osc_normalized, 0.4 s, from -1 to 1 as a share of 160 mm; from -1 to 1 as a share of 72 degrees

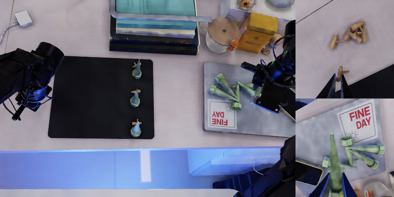R 340 -391 127, -1 3 -100, 37 93 3, 17. L 322 227 40, 13 24 -96, 89 -46 0, 8. Camera 1 4 849, 38 -11 -92, -1 -99 11

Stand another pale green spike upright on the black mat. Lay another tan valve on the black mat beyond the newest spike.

[0.007, 0.003, 0.001, 0.004, 0.000, -0.001, 0.95, 0.000, -0.004, 0.004, 0.001, -0.001, -0.003, 1.00]
